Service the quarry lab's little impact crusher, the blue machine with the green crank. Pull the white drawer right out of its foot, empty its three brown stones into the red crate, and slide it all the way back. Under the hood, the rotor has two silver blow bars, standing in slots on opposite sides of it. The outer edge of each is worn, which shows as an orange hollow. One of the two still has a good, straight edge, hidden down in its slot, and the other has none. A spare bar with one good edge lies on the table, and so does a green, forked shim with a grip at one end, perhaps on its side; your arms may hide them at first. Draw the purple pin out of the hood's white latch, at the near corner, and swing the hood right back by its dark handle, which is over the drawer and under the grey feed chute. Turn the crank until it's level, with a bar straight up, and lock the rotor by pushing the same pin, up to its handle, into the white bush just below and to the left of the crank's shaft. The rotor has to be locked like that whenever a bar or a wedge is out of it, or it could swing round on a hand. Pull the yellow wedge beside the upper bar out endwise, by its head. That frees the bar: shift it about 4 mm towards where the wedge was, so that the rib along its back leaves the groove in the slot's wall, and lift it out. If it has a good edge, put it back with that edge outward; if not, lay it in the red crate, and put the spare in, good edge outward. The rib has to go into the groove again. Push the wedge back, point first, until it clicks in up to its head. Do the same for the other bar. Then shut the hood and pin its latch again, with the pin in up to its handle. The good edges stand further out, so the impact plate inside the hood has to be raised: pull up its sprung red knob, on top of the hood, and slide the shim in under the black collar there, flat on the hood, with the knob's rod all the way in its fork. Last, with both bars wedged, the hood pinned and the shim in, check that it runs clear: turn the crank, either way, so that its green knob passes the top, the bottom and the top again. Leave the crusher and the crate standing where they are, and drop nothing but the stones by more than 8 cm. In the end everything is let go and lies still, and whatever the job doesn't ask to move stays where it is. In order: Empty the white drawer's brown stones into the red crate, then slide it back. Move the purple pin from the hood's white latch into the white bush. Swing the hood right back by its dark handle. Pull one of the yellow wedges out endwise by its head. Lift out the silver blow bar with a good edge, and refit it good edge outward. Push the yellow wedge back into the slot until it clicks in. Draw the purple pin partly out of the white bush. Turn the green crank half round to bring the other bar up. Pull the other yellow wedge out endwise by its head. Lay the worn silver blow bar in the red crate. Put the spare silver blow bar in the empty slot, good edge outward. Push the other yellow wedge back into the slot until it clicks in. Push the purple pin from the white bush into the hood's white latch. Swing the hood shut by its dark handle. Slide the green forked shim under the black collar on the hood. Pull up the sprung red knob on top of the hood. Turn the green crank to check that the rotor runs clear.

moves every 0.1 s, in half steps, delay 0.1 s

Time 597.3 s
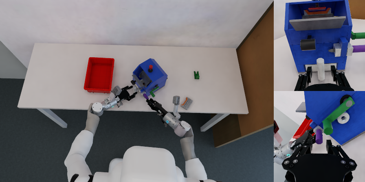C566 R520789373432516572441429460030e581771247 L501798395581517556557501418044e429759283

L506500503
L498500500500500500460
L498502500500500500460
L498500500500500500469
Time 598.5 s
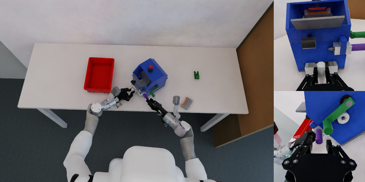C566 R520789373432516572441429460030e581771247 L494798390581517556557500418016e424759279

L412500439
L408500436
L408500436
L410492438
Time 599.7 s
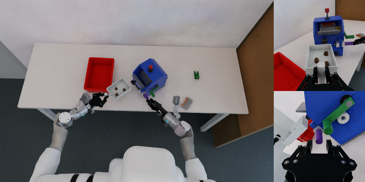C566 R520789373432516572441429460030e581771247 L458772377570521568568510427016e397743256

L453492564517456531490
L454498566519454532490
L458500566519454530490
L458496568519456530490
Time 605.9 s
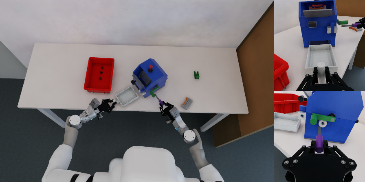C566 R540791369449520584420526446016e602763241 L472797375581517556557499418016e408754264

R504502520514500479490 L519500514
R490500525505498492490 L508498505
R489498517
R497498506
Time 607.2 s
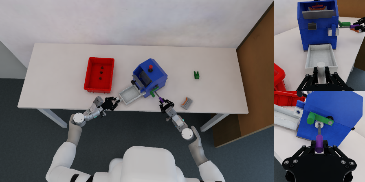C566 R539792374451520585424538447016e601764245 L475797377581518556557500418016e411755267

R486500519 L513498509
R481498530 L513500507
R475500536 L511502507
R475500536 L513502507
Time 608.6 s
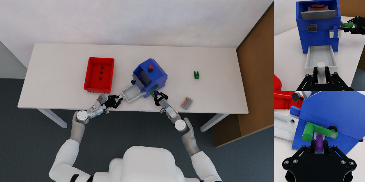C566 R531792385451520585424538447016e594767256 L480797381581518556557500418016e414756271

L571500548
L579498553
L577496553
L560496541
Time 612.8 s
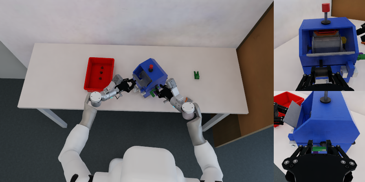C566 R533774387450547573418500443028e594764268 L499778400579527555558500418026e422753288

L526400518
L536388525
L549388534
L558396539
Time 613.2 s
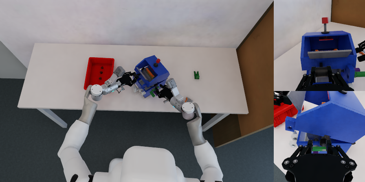C566 R533774387450547573418500443028e594764268 L505758404579526555557500418026e424750294

L566412544
L571422550
L577436555
L581446557
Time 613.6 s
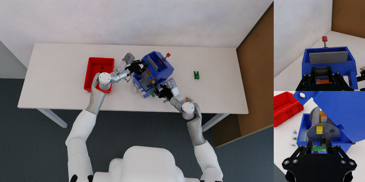C566 R533774387450547573418500443028e594764268 L520742414580525555557500418026e434743306

L584462559
L584472559
L569486548
L552494538
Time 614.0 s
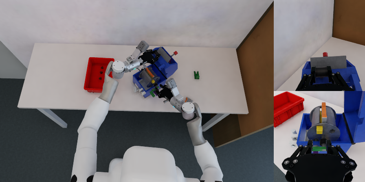C566 R533774387450547573418500443028e594764268 L536736425579525555557500418026e448734316

L535498527
L524502518
L509502509
hold
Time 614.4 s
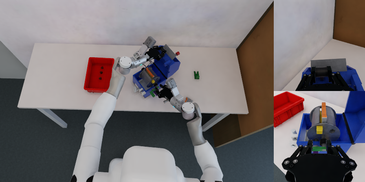C566 R533774387450547573418500443028e594764268 L541736429579525555557500418026e455729319

L498500502500500500520
L498500502500500500520
L498500500500500500517
Le490494503
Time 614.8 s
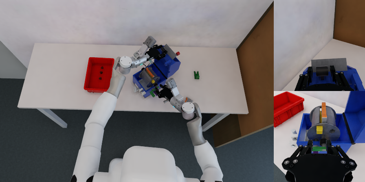C566 R533774387450547573418500443028e594764268 L541736429579526555557500418044e455728319

R493502511 L489498493e476502498
R486504521 L475494488
R482502526 L451496466500500500511
R482500526 L433500450500500500511
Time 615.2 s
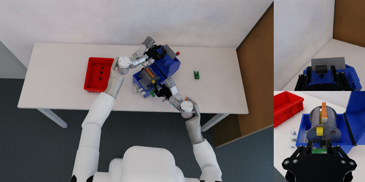C566 R531775390450547572418500443028e593764270 L537734425580526555557500418048e448732316

R489500517 L411522428500498500507
R497498506 L406542410
L409572406
L416588409
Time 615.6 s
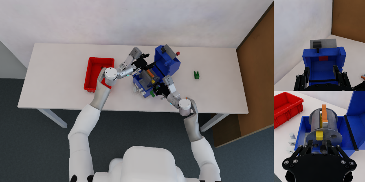C566 R530775392450547572418500443028e591764273 L521739412579525556557500418055e432742306

L437612421502498496500
L454628436502496496500
L471624448500496498500
L481604462500496498500
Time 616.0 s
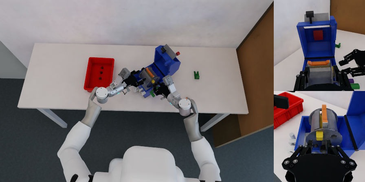C566 R530775392450547573418500443028e591764273 L509763396579522558559501419055e421753288

L488572475
L491552485
L495522492
L498512496
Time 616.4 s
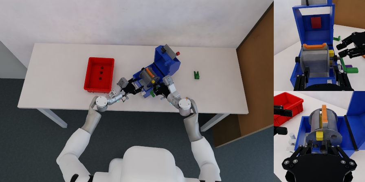C566 R530775392450547573418500443028e591764273 L508773393578521559560501420055e420755282

hold
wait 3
R493502511
R486504519
R482508524
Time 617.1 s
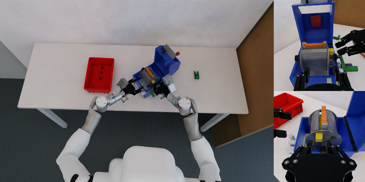C566 R528775394450547573418500443028e590763274 L508773393578521559560500420055e420756282

R482510524
R489508515
R496504504
R500502500500500498471
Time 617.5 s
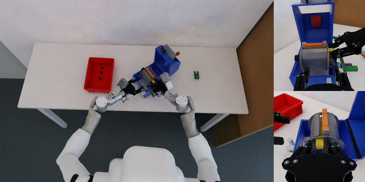C566 R526776397450547573418500443028e588763277 L508774393578521559560500420055e420756282

R500502500500500498471
R500502500500500500483
R500502500500500500485
R505502492500500500485
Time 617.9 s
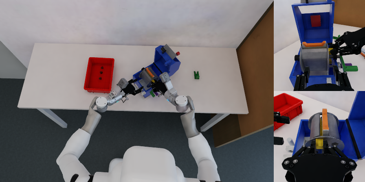C566 R526776398450547573418501443015e589763276 L508774393578521559560500420055e420756282

R511502483500500500485
R525504462
R537504444
R548504428
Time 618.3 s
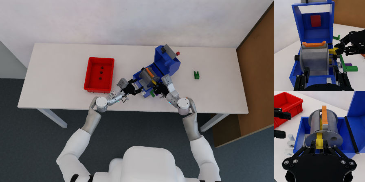C566 R531776391450547573418501443015e593763270 L508774393578521559560500420055e420756282

R555504419
R561504412
R562504408
R556520425
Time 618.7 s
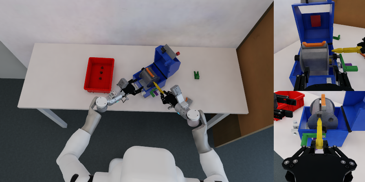C566 R542775374450546573418501443015e602763255 L508774393578521559560500420055e420756282

R549536441496500498490
R542576474494500499490
R534604501494500499490
R522624516492502497490
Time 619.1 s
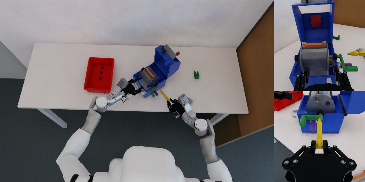C566 R551788369450548573418501443015e606761245 L508774393578521559560500420055e420756282

R508622523494502499490
R496584522
R493554515
R493522509
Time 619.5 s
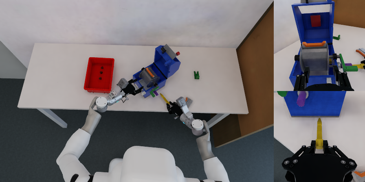C566 R552805373451550572417501444015e603763248 L508774393578521559560500420055e420756282

R496510502
hold
hold
hold
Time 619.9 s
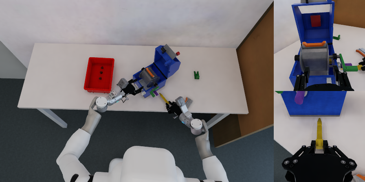C566 R551806374451550572417500444015e603763249 L508774393578521559560500420055e420756282

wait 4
R500506498
R500512498
R500516498
R500516500
R500510500
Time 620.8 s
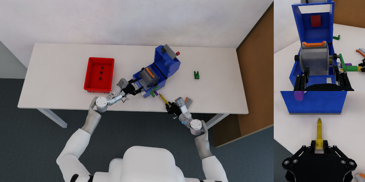C566 R551809374451550572417500444015e602763249 L508774393578521559560500420055e420756282

hold
R502502498500500500515
R502502498500500500515
R502502498500500500513
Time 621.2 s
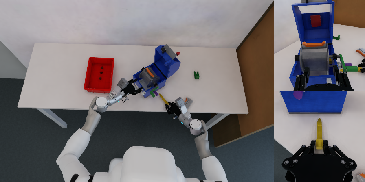C566 R551809374451549572418500443026e602763249 L508774393578521559560500420055e420756282

hold
R502488498
R504472496
R502432496
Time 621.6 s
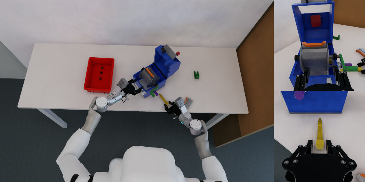C566 R551807373451550572418500443029e603763249 L508774393578521559560500420055e420756282

R500404496
R489378509
R479372518
R456380550
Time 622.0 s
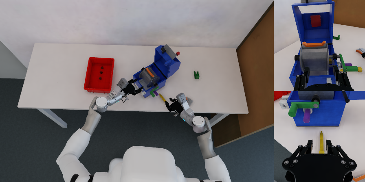C566 R549786374451551571418499443029e603762254 L508774393578521559560500420055e420756282

R440398576
R428412589
R428418593
R433442586
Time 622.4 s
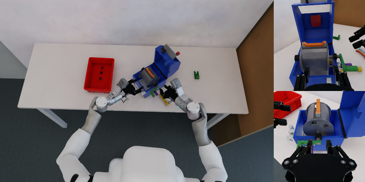C566 R536769390451550571418500443029e596761271 L508774393578521559560500420055e420756282

R439464580
R461494558
R475508536
R491510517
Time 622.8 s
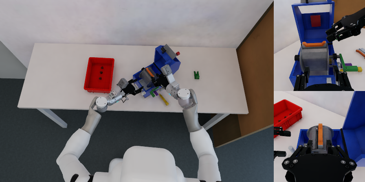C566 R527766402451549572418500443029e589759285 L508774393578521559560500420055e420756282

R497504506
hold
hold
hold
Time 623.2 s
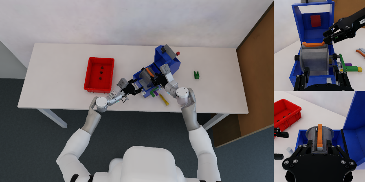C566 R526766403451550572418500443029e587758286 L508774393578521559560500420055e420756282

hold
R498510504500500498500
R495520508
R491524511
R491522513
R495512508
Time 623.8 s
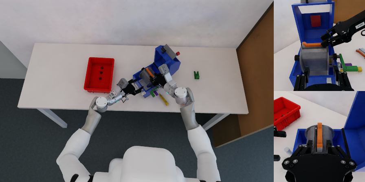C566 R524770405451550572418501443029e587758287 L508774393578521559560500420055e420756282

R498504502
R500500500500500500470
R500500500500500500470
R500500500500500500482
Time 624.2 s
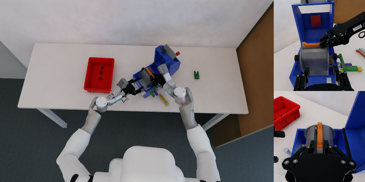C566 R524771405451550571418501443012e586758287 L508774393578521559560500420055e420756282

R500500500500500500489
R496500496500500500489
R492500495500500500489
R493488495 L502496502495498492500
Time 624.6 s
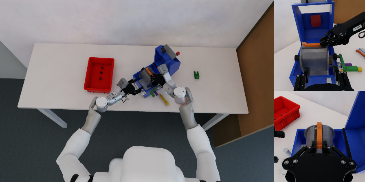C566 R524771405451550572418501443012e586758287 L508774393578521559560500420055e420756282

R498478496 L502494504489498489500
R500460500 L505488508476498478500
R500446502 L505478512465496467500
R496432498 L506470518456494460500
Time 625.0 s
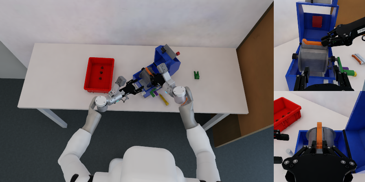C566 R524765405452551571418501443012e585757289 L509772394580519557560477423055e423757283

R492424495 L508470519452494456500
R487434493 L508468521450492454500
R488450495 L506470522448492452500
R492476495 L506468522450492452500
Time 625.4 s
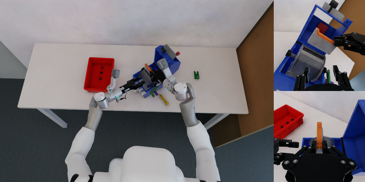C566 R522754403452551571418501443012e585755292 L510767397583512554547432443055e431760284

R498488498e510492505 L506470522450492452500
R500496500e514492505 L508468519450494452500
R502496502 L508470519450494452500
R500496500 L506470520454492458500
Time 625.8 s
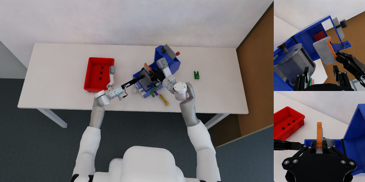C566 R521753403451550571418501443012e586754292 L512761400583505555520405478055e442762285

L506472518461494463500
L503478514474496474500e511498507
L503484510484498483500e485496507
L500498504494500497500
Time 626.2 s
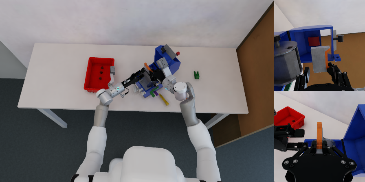C566 R521753403451550571418501443012e586754293 L513757403582500557500400499055e449763285

hold
hold
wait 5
L508500505
L515502511
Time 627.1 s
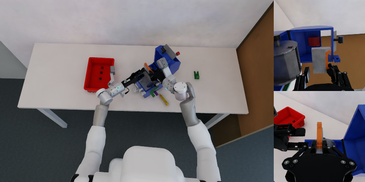C566 R521752403451550571418501443012e586754293 L513757403582500557500400500055e448762286

L530500521
L541500529504500500500e501482532
L536498523e495482529
L525506514
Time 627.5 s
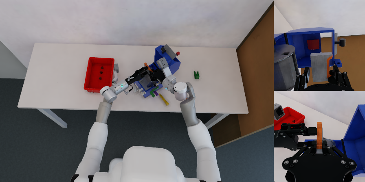C566 R521752403451550571418501443012e586754293 L519758408582499557500400498055e449760291

Re510494503 L513502507
Re510494503 L506500501
L504498500500500500460
L504498500500500500460
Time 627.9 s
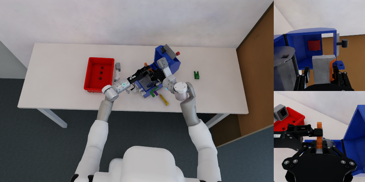C566 R521752403451550571418501443012e587753293 L521758409582499557500400498049e449759293

L504500500500500500460
L502500500500500500460e490498501
R500500500500500502517 L502500500500500500460e486498503
R498500498498500502517 L502502498500500500460
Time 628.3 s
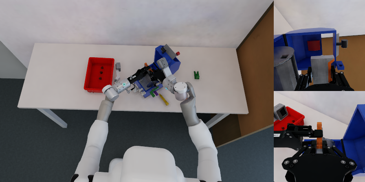C566 R522752403451550572418501443012e588753293 L521758409582499558500400499041e448759293

R498500498498500500514
R500504498e508494503
R509496489e518496496
R520490478
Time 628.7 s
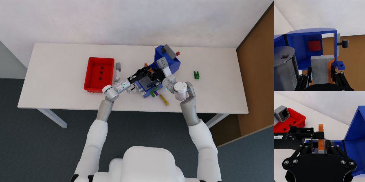C566 R521751402451550571418500443027e589753293 L521758409582500558501400499041e447758293

R522484472 L502498500511500507490
R524486472 L500498500521500514490e475492508
R515494483 L500498500545500532490e459486512
R508504495 L500498500564502547490
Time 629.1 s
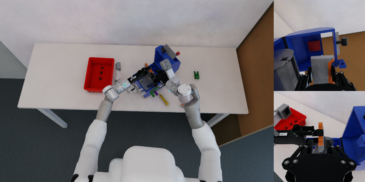C566 R525747398451550572418501443027e592753291 L521758410581499558513403481041e443757294

R504508498e518492500 L504496498575502554490
R504508498e522488500 L502500500579500557490
R504506502 L502500498582502559490
R502504500 L502498498582502559490
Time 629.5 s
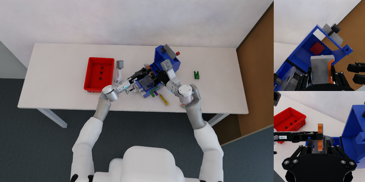C566 R525748397451550571418500443027e594752291 L521758409582499557546442433041e436753297

R502504500 L500500500582500559490
R502506500 L502500500581500557490
R502506500e516490503 L500500500581500557490
R502504500e520486502 L498500500582500559490
